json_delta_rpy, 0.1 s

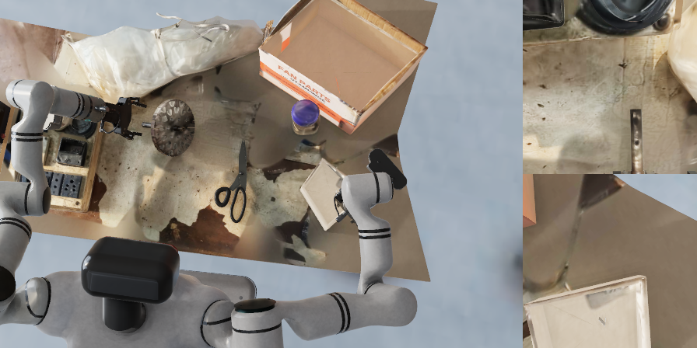R 269 -404 95, -1 0 -100, -68 -73 0, 44. L 433 128 113, 15 -45 -88, 98 -5 20, 64. Camera 79 -243 1462, 19 4 -98, 12 -99 -2

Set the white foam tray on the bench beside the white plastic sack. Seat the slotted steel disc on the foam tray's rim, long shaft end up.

{"right": {"position": {"x": 1.2, "y": -0.8, "z": -4.7}, "rotation": {"roll": 0.1, "pitch": 0.1, "yaw": 0.5}, "grip": 0.70}, "left": {"position": {"x": 3.4, "y": -4.7, "z": -9.7}, "rotation": {"roll": 0.0, "pitch": -0.3, "yaw": 0.2}, "grip": 0.79}}
